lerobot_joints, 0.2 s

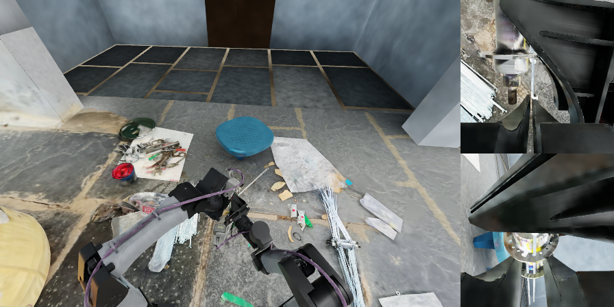R joints 30 90 22 76 -12 -86, 358 -45 221, 74 66 14, -7 -12 99, 22. L joints -40 94 91 -55 1 -2, 291 -3 214, 39 -36 -85, -64 -77 3, 2. Camera -44 -53 876, 70 2 -71, 3 -100 0
{"right_j1.pos": 29.8, "right_j2.pos": 90.2, "right_j3.pos": 21.7, "right_j4.pos": 76.5, "right_j5.pos": -12.1, "right_j6.pos": -85.9, "right_grip.pos": 25, "left_j1.pos": -40.1, "left_j2.pos": 94.1, "left_j3.pos": 90.8, "left_j4.pos": -54.7, "left_j5.pos": 1.4, "left_j6.pos": -1.7, "left_grip.pos": 2}

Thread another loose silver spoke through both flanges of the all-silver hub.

{"right_j1.pos": 30.0, "right_j2.pos": 90.2, "right_j3.pos": 21.7, "right_j4.pos": 75.9, "right_j5.pos": -11.4, "right_j6.pos": -86.1, "right_grip.pos": 0, "left_j1.pos": -40.0, "left_j2.pos": 94.1, "left_j3.pos": 90.8, "left_j4.pos": -55.0, "left_j5.pos": 1.5, "left_j6.pos": -1.7, "left_grip.pos": 2}
